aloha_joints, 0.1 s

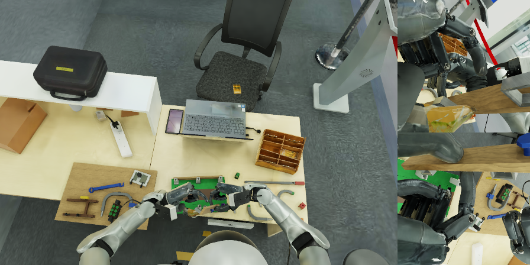R joints -49 -20 53 -82 -13 40 -12, 293 -13 267, -70 64 -30, 60 76 23, 8, tips 30 116 121, 18 130 130, 2 107 74, -19 110 78, -39 109 74. L joints -35 25 -47 -103 10 -15 -21, 276 30 347, -49 -86 -18, -79 52 -32, 38, tips 55 -108 117, 60 -153 130, 28 -105 68, 7 -114 72, -12 -119 68. Camera 74 43 1320, 46 1 -89, 5 -100 1
[-0.612, 0.430, -0.824, -1.805, 0.179, -0.260, -0.360, 0.40, 0.055, -0.108, 0.117, 0.060, -0.153, 0.130, 0.028, -0.105, 0.068, 0.007, -0.114, 0.072, -0.012, -0.119, 0.068, -0.854, -0.352, 0.923, -1.438, -0.224, 0.693, -0.216, 0.08, 0.030, 0.116, 0.121, 0.018, 0.130, 0.130, 0.002, 0.107, 0.074, -0.019, 0.110, 0.078, -0.039, 0.109, 0.074]

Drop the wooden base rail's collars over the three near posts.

[-0.619, 0.447, -0.814, -1.797, 0.193, -0.273, -0.369, 0.45, 0.055, -0.109, 0.117, 0.060, -0.153, 0.130, 0.028, -0.105, 0.068, 0.007, -0.114, 0.072, -0.012, -0.119, 0.068, -0.854, -0.352, 0.923, -1.438, -0.224, 0.693, -0.216, 0.00, 0.030, 0.116, 0.121, 0.018, 0.130, 0.130, 0.002, 0.107, 0.074, -0.019, 0.110, 0.078, -0.039, 0.109, 0.074]
